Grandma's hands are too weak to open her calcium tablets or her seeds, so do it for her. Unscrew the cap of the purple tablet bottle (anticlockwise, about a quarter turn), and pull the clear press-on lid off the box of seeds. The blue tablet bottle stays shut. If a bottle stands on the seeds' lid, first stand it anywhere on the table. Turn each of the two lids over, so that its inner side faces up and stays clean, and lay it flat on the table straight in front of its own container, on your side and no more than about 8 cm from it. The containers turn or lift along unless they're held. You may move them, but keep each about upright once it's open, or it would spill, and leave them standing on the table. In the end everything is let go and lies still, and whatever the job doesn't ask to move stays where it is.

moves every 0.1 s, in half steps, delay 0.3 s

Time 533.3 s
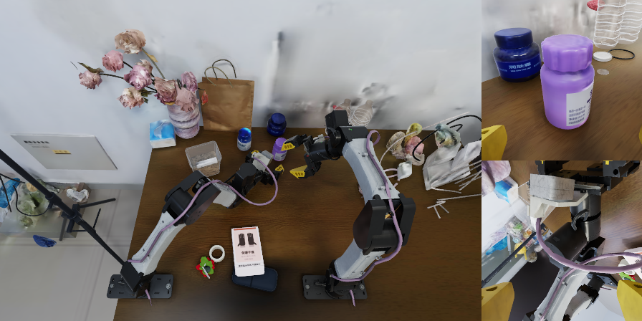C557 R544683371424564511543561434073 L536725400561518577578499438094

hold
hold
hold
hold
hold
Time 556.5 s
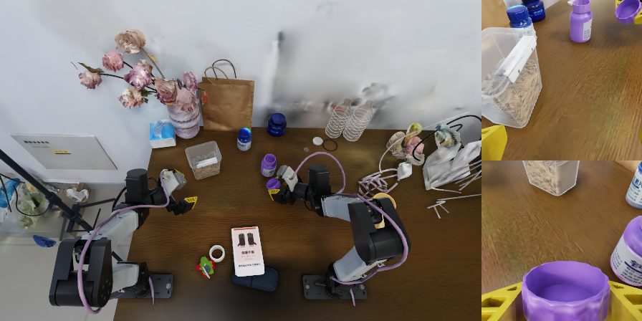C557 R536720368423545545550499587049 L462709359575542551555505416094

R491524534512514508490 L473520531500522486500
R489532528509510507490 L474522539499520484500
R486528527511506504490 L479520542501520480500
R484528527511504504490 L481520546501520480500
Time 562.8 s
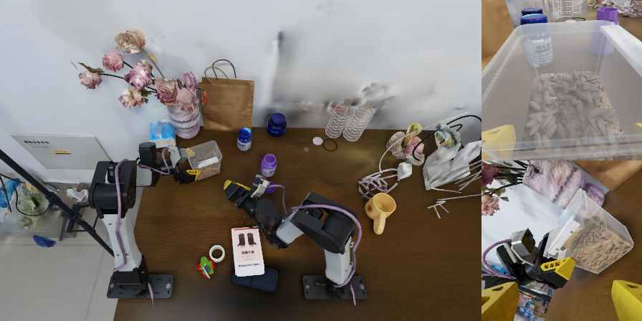C557 R498708363441506581545586526066 L464722392590525535536501407081

R472508515475530543500 L500508500
R472522517474530539500 L500506500
R473530523475528533500 L500508500
R478532526478524524500 L500506500
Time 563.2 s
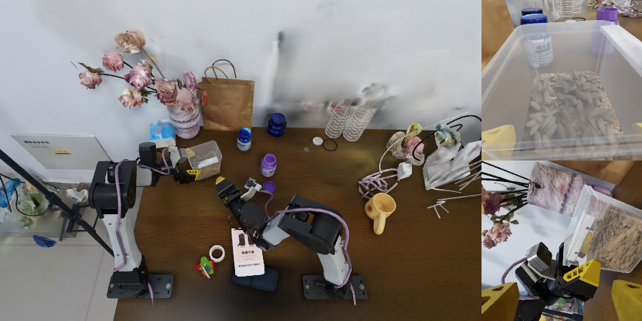C557 R490706363449502586527595514066 L464722392590525535536501407081

R488528524482518515500 L500506500
R496526523485514507500 L500508500
R498524523490510500500 L500506500
R498524523491508497500 L500506500
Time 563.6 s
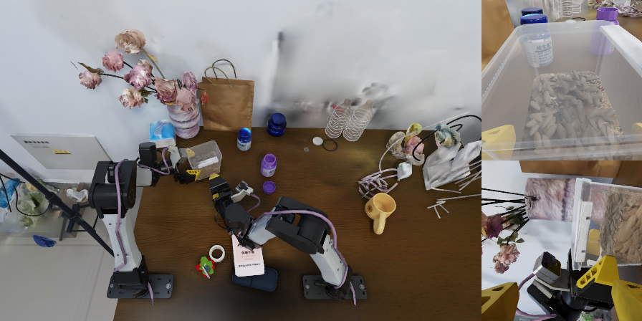C557 R483707366460501591505600501066 L464722392590525535536501407081

R497522521493506495500 L500506500
R497522519493504493500 L500506500
R495520521495504493500 L500508500
R498520523495504493500 L500506500
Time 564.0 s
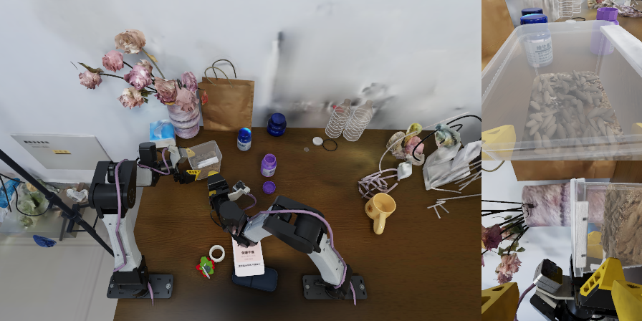C557 R480708368463502593498600498066 L464722392590525535536501407081

R503522520495504493500 L500506500
R507522515496504490500 L500506500
R506520511496502490500 L500506500
R506518509496502490500 L500506500
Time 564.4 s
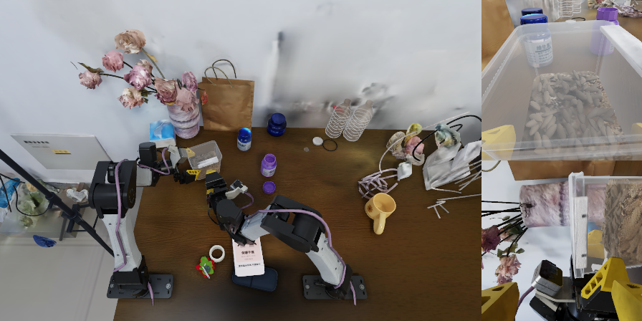C557 R479708370463502593497600497066 L464722392590525535536501407081

R506516509496502490500 L500506500
R506516509496502490500 L500506500
R506514509496502490500 L500506500
R506514509497502492500 L500506500
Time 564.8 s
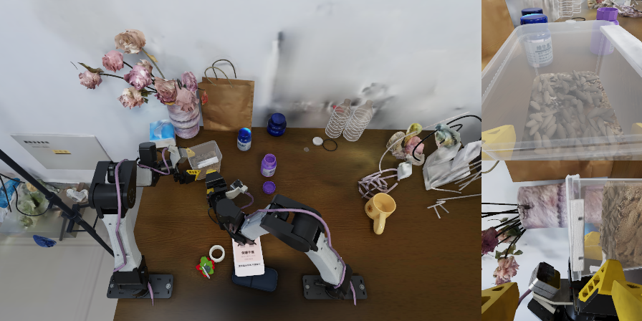C557 R479709370463503593497600496066 L464722392590525535536501407081

R506514509499502492500 L500506500
R506512509499502492500 L500506500
R506512509499502492500 L500506500
R506512509499502492500 L500506500
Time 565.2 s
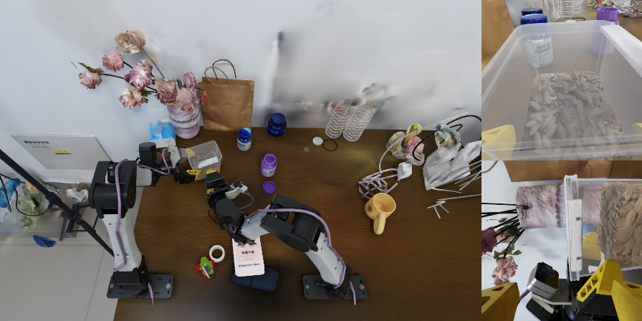C557 R479709370464503593497600496066 L464722392590525535536501407081

R506512509499502492500 L500506500
R506512509499502492500 L500506500
R505510507499502492500 L500506500
R503508506499502492500 L500506498
R500506502499500494500 L500506500
R500504500 L500506500
R500504500 L500506500
L500506500
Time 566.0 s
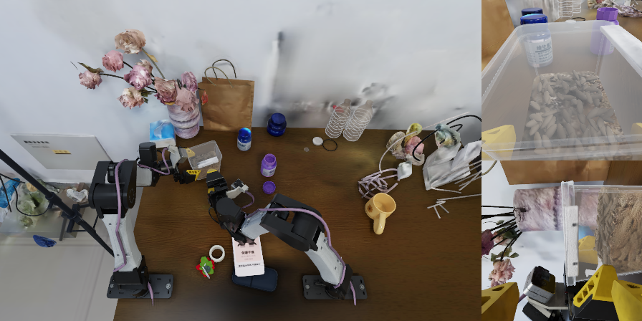C557 R479710371464504593499600495066 L464722392590525535536501407081

L500506500
L500504500
L500504500
L500504500
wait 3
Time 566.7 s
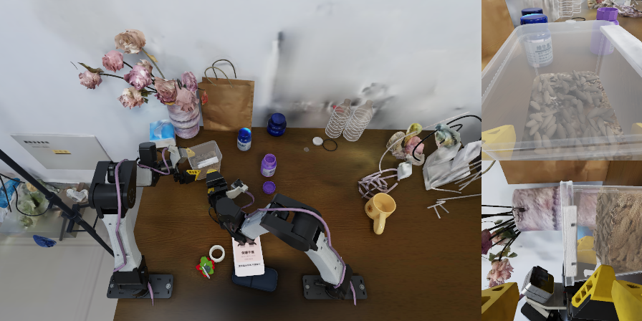C557 R479710371464505593500600495066 L464722392590525535536501407081

hold
R496500515502494500500
R491500530504486499500
R489510544503486495500
R486518547501486494500
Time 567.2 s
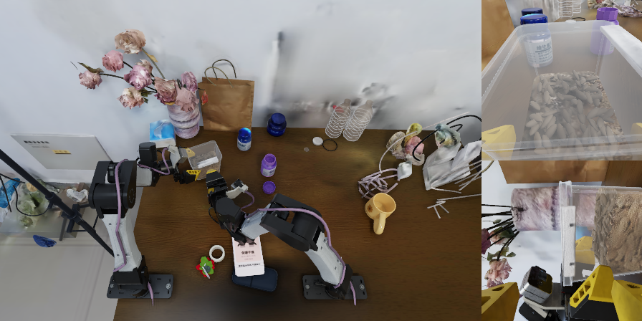C557 R480711372465505593501600495066 L464722392590525535536501407081

R477516542499490494500
R472512537497492496500
R471502533500494498500
R477498532500496500500
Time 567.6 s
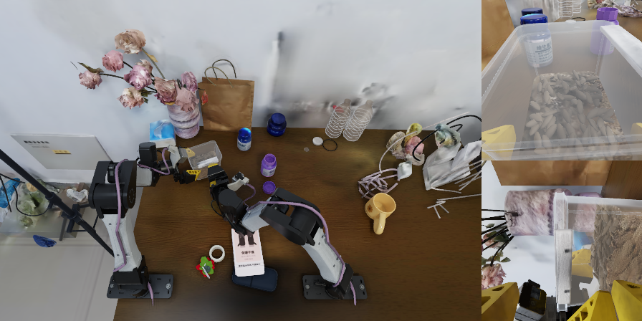C557 R480712379462505593503600496066 L464722392590525535536501407081

R485500521500496500460
R491504508500496500460
R494498501500498502460
R494492503501498504473 L501502496
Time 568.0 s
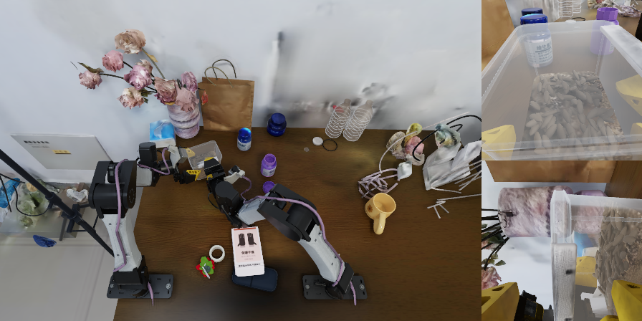C557 R476713386461506592504600495057 L464722393590525535536501407081

R496502501498498500484 L501502494
R496510501497498496492 L503502491
R496510501497498496492 L503502491
R498510500497498496492 L503502491
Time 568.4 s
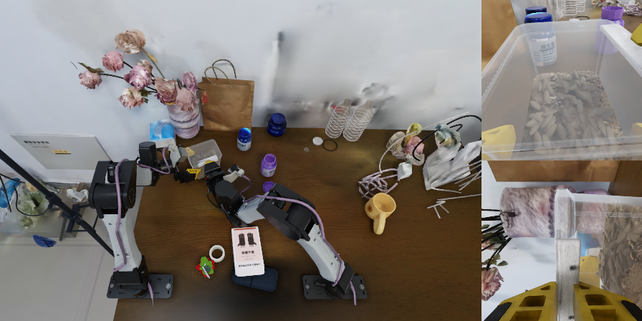C557 R476712386460504592502600497009 L464722394589526537538502407081

R498490498496498501492 L503502491
R500468498496498503492 L503502491
R500450498498498498492 L503502491
R500432498499498494492 L503502491
R500416498502498489492 L503502491
R500402498504498487492 L503502491
R502394498506498487492 L501502492
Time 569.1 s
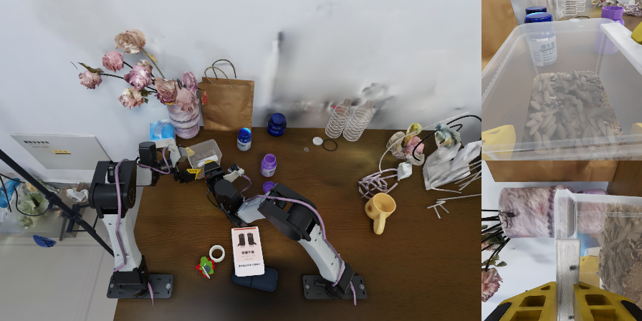C557 R476711386460506592503600495009 L464722394589526537538502407081

R504388497507498493492 L501502492
R508404501 L501502492
R514428502502498498492 L501502492
R514458502500500502492 L501502492
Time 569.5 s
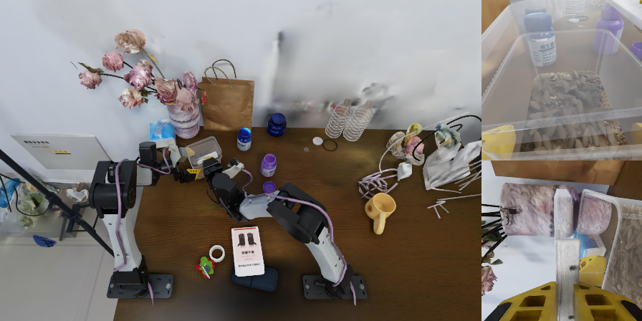C557 R476705387461512591513599493009 L464722394589526536537502407081

R510472500501498506492 L501502492
R506478497504498510492 L501502492
R505482495504498513492 L501502492
R507486495504498513492 L501502492
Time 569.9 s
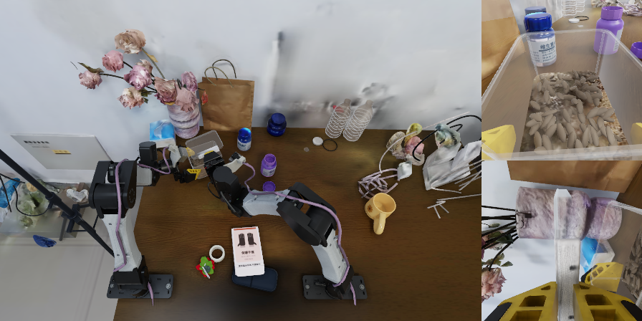C557 R478699388461513591516598493009 L464722394589526536537502407081

R508492497505498515492 L501502492
R508494497503500516492 L501502492
R504492497502500514492 L501502492
R503496495502500512492 L501502492
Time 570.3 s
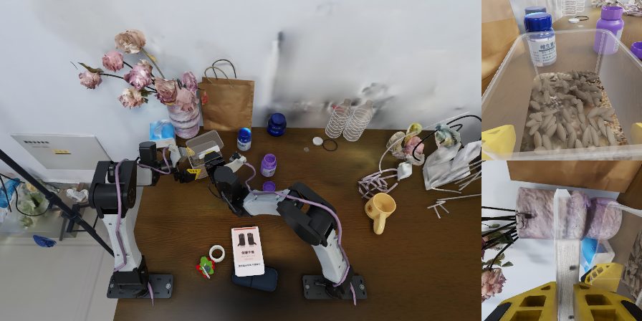C557 R478699388461513591515599493009 L464722394589526536537502407081

R501498496502498510492 L501502492
R503498495501498508492 L501502492
R503500495501498508492 L501502492
R503500495501500506492 L501502492
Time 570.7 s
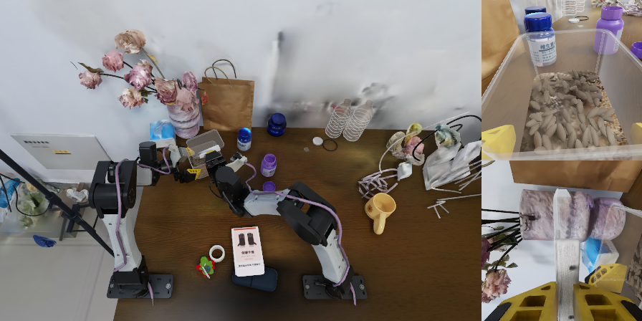C557 R479698388461511591513599494009 L464722394589526536537502407081

R503500495501500508492 L501502492
R503498495501500508492 L501502492
R501498496501500508492 L501502492
R501500496501500506492 L501502492
R501500496501500506492 L501502492
R501500496501498506492 L501502492
R501498496501498506492 L501502492
R511500470499500508492 L501502492500504498514
R523502443499500508492 L501502492502504498514
R529500418497502509492 L481498485502504498513
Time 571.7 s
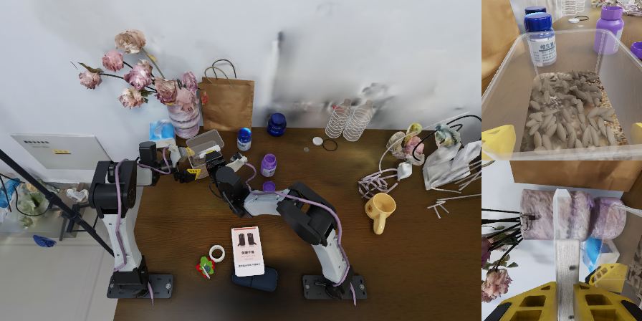C557 R479698388460511591512599494009 L464722394589526536537502407081

R529472406501506516492 L464474480505506495500
R517438430506508523492 L467454485511508494500
R519442434504512524492 L459436487515508491500
R527458433500516522492 L457416485519510491500
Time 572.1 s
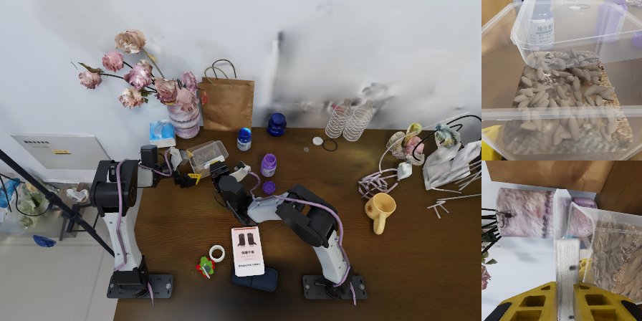C557 R483707381461518590518598489009 L463728392588531536539497408094

R530470438499516518492 L465406488522512488500
R529472430497516519492 L462390490524512488500
R528476424495518519492 L462382490524512486500
R530480434495516517492 L466384493524512486500
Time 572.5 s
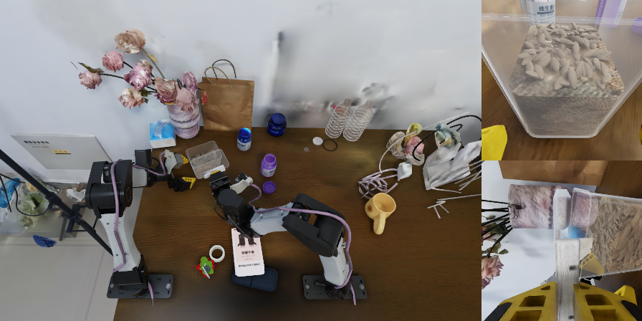C557 R484704369463516591514598488009 L456730389586535536541493409094

R526478459512508474492 L462374490524512484500
R524480484529500428492 L459366487522512484500
R524482496542494389492 L453358484522510484500
R520480497549488370492 L452352482522508484500
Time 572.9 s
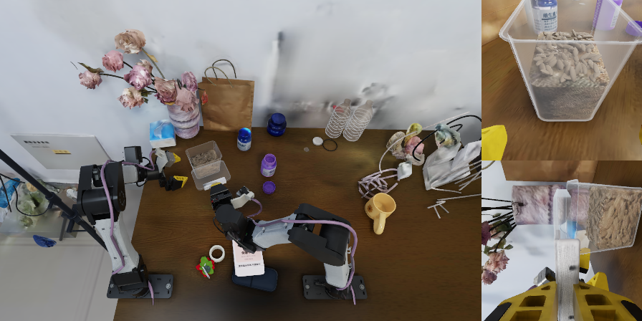C557 R484704358465517592511598486009 L450725387586536536540495408094

R517480495551486360492 L471376483519508483500
R515480493553484355492 L491400485517508481500
R515480493552484353492 L502420488517506481500
R513478494552482353492 L503424495519504483500
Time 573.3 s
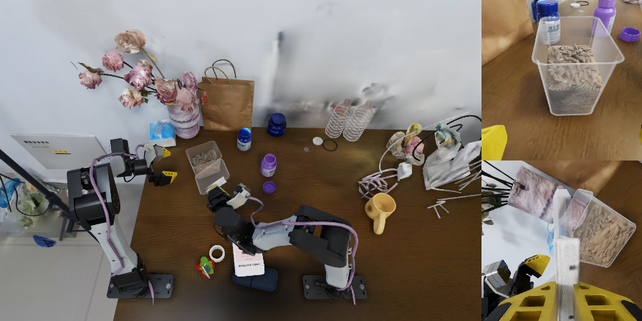C557 R486704357468517593549587501009 L443716387586536535539498408094

R513478494552482353492 L501448504521504482500
R511476494554482353492 L499474506521504482500
R511474494554480353492 L499474506521502482500
R511474494555480355492 L499470506519502483500
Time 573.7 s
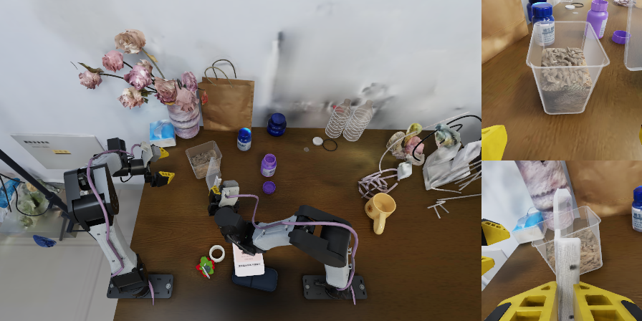C557 R486704358471516594594520526009 L441713384587536533536496407094

R509474494553480355492 L499456508519502483500
R509474492553480355492 L498446512519502483500
R509474492553480355492 L498446511519500483500
R509472494553480357492 L498446511517500483500
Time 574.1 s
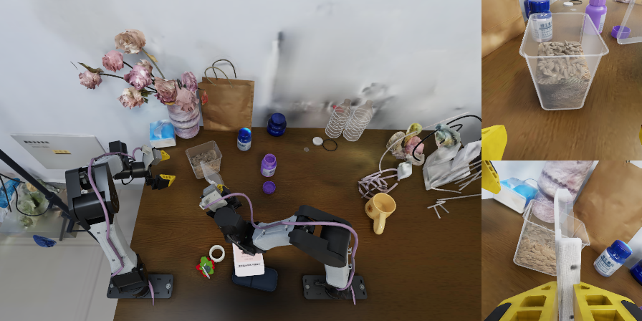C557 R486703358470514594577445532009 L442716384588536532536497407094

R490494491531484397492 L498446511517500481500
R472518489510490438492 L498446511517500481500
R453538488493496469492 L498446511515500481500
R460536491492498487492 L499446508515502481500
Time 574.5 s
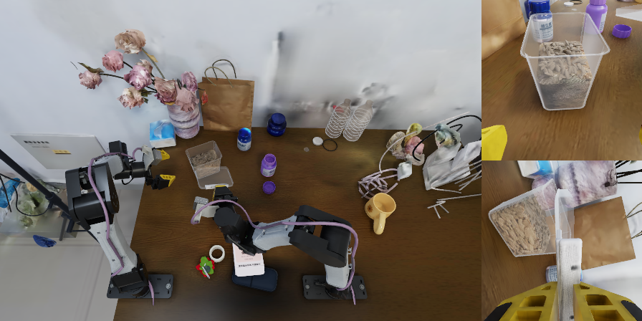C557 R486704357469514594515403520009 L442716384587536533536498407094

R468556489487500492492 L499446506515502481500
R474566492485502496492 L499446508515502481500
R467562495484502503492 L499444508515500481500
R471558497489502506492 L497444509515500481500
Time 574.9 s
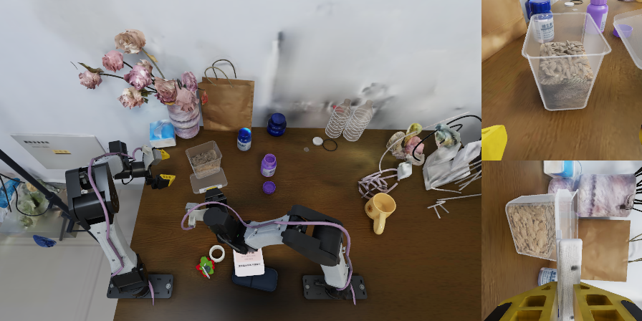C557 R480709357469521593493402520009 L441716384587536533536499407094

R479548497491500508492 L499446508515500481500
R483538497493500509492 L499446508515502481500
R484526499496500513492 L499444508515502481500
R484508499498500514492 L499444508515502481500
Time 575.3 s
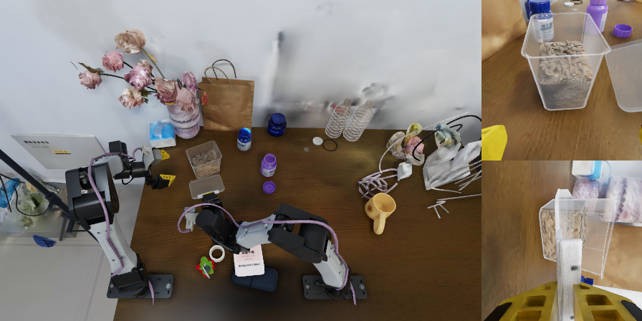C557 R477719358472528592488404526009 L442716384587536533536499407094

R484502501501500516492 L497444509515500481500
R484496503501500518492 L498444511515500481500
R484498503501502518492 L498444511515500481500
R484500503501500516492 L498444511515502481500
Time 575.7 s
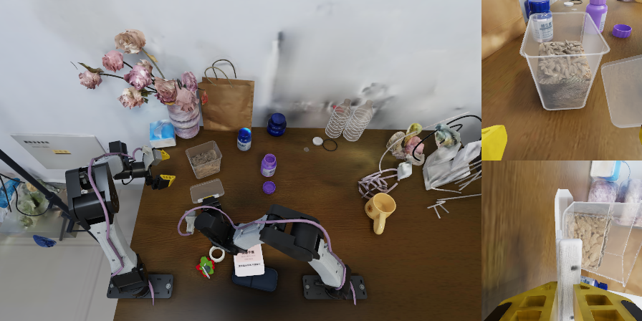C557 R477727358472532591484405529009 L442716384587536533536498407094

R484500503501500516492 L498444511515502481500
R488506504500500514492 L498444511515500481500
R490504504500502512492 L498442512517500481500
R492504501500502512492 L498442512517500481500
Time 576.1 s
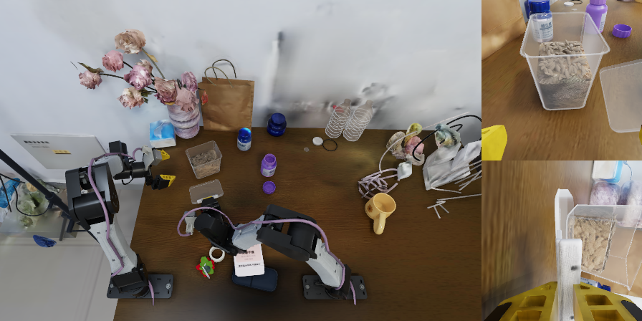C557 R476729358471531590486405528009 L442716384587536532535498407094

R496502501500500510492 L498442511517500481500
R498502500499500508492 L498442511515500481500
R498502498499500508492 L498444511515500481500
R498502498499500508492 L499444508515502481500
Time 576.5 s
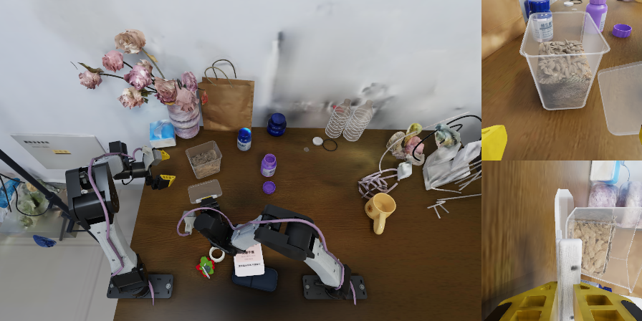C557 R475730358471530591488405528009 L442717384587536533535498407094

R498500498499500508492 L499444508515502481500
R498500498499502508492 L497442509515500481500
R498500498499502508492 L498442511517500481500
R498500498499500508492 L498442511517500481500
R498500498499500508492 L498442511517500481500
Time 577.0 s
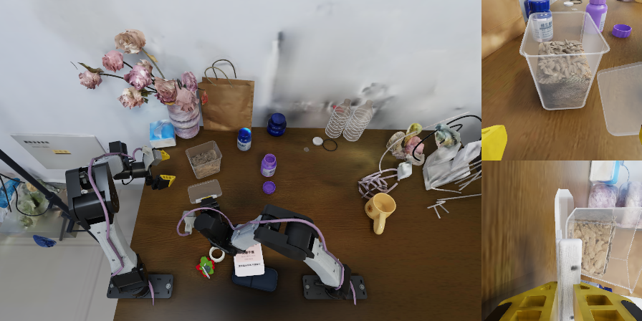C557 R475730358470530591488405528009 L442717384587536532535498407094

R498500498499502508492 L499444508515502481500
R498500498499502508492 L499444508515502481500
R498500498499502508492 L499444508515502481500
R498500498499502508492 L497442509515500481500
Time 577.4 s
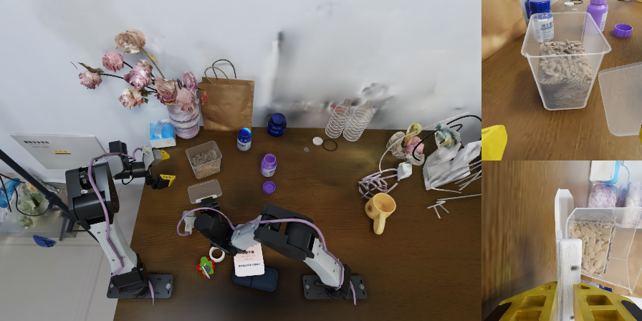C557 R475730358470530591488405528009 L441717384587536533536499407094

R500500500500500500492 L500500500500500500500
hold
L500496500
L499478504507500493500
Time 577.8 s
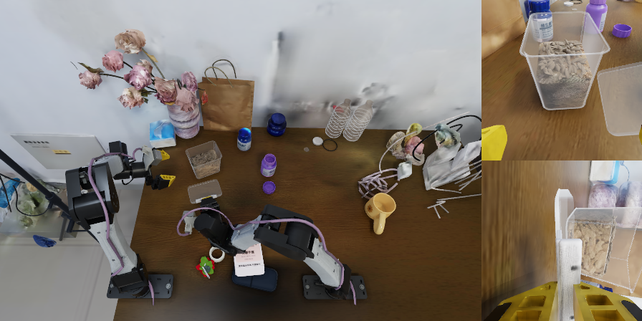C557 R475730358470530591489405528009 L442717384587536533536498407094

L499466506511500490500
L501464508510500488500
L501464508510500488500
L502462510510500488500
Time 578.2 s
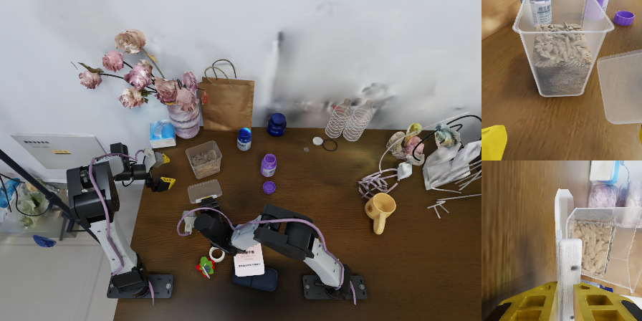C557 R475730358470530591489405528009 L441721383585542531536496407094

R500502500500500500528 L498450502512498490500
R500504500500500500528 L497436494514496489500
R500504500500500500520 L496424487515496491500
L493408485519494493500
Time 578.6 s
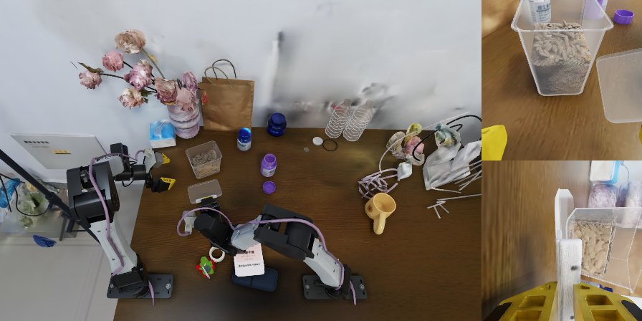C557 R475730358470530591489405528013 L441721383585542531536495407094

R504504489 L492398487523494494500
R506504477 L491400485521494494500
R511498468 L489412484515492495500
R518492464 L488422480512492496500
